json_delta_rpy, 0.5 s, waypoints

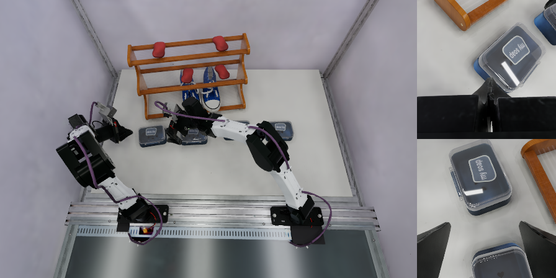R 343 213 78, 14 87 -47, 98 -17 -3, 94. L 336 396 80, 66 -63 -41, -54 -78 33, 0. Camera -163 29 960, 47 2 -88, 2 -100 -1

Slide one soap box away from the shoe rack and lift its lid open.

{"right": {"position": {"x": 5.7, "y": 15.6, "z": 13.9}, "rotation": {"roll": 2.0, "pitch": -2.0, "yaw": 3.5}}}
